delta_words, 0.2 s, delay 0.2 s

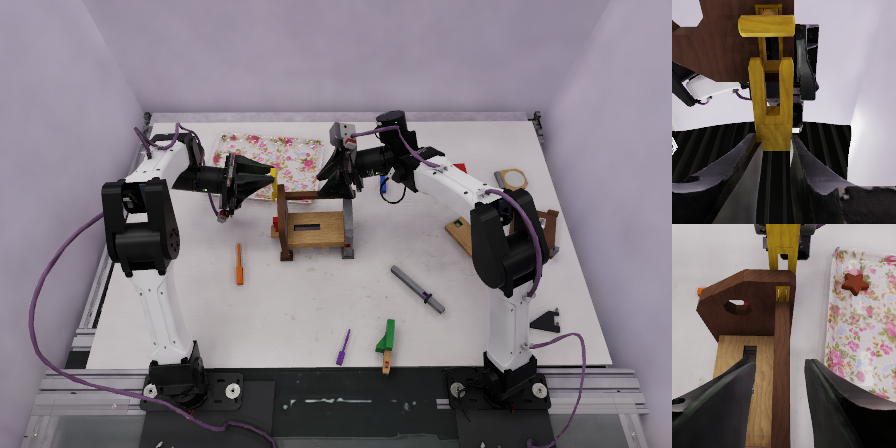R -27 772 582, -97 25 -5, -5 0 100, 35. L -139 743 578, 98 21 2, -2 -1 100, 23. Camera 952, 0 85 53, 100 0 0

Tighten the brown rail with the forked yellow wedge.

R right 0 tipaway 0 open 1 L left 3 down 7 tipnear 1 ccw 1 tipright 4 close 23
